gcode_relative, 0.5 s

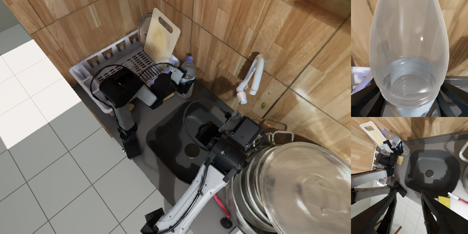R 272 7 496, 9 67 -74, 50 -68 -54, 50. L 381 389 290, 92 36 -17, 37 -93 1, 76. Camera 76 -189 1110, 18 42 -89, 92 -39 0

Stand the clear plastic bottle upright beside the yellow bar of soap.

T1 G91 G1 X0.0 Y0.0 Z0.0 A0.0 B0.0 C0.0 S50.4
T2 G91 G1 X0.2 Y0.4 Z-8.4 A-0.2 B0.1 C0.2 S65.1
